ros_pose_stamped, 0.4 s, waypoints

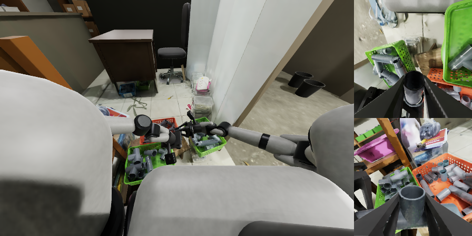R 421 50 217, 2 97 -25, 92 -11 -36, 38. L 325 49 210, 11 -44 -89, 0 90 -44, 29. Base. Camera 64 60 700, 69 -1 -72, 0 -100 1
right_pose: {position: {x: 0.4208, y: 0.0497, z: 0.2175}, orientation: {x: -0.661, y: -0.434, z: -0.347, w: 0.504}}
right_gripper: {position: 0.0380}
left_pose: {position: {x: 0.3248, y: 0.0487, z: 0.2104}, orientation: {x: -0.014, y: 0.973, z: -0.224, w: 0.055}}
left_gripper: {position: 0.0286}
base: {forward: 0.0000, left: 0.0000, turn_left: 0.000}

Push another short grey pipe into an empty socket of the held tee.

right_pose: {position: {x: 0.4210, y: 0.0504, z: 0.2181}, orientation: {x: -0.660, y: -0.434, z: -0.349, w: 0.505}}
right_gripper: {position: 0.0000}
left_pose: {position: {x: 0.3308, y: 0.0469, z: 0.2140}, orientation: {x: -0.053, y: 0.975, z: -0.214, w: -0.034}}
left_gripper: {position: 0.0000}
